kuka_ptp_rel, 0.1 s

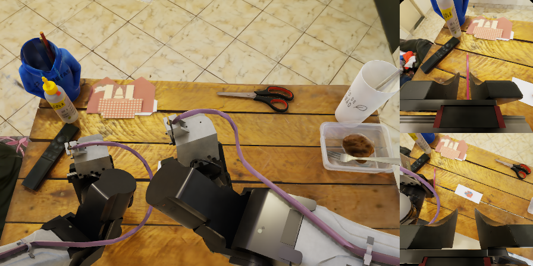R joints 66 75 55 -30 34 33, 206 4 160, 74 26 -63, 34 -94 1, 44. L joints -38 73 12 22 -52 -25, 267 211 44, 86 33 -39, 31 -94 -12, 26. Camera 12 0 698, 47 -2 -88, -1 -100 1

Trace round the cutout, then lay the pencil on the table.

R: GRIP(45.4)
L: PTP_REL {A1 -0.29, A2 -2.76, A3 3.75, A4 -9.19, A5 0.53, A6 -1.92}
L: GRIP(32.6)
